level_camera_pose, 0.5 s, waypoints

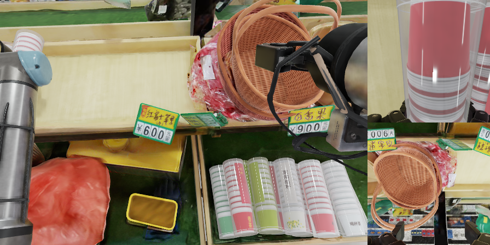R 168 239 311, -5 53 85, -100 0 -6, 88. L -520 544 593, -13 87 47, -99 -10 -8, 76. Camera 1046, 0 81 59, 100 0 0
R542560328495553585400500494088 L370636398487587547401490492076

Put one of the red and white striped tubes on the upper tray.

L369641398470584545405471489036
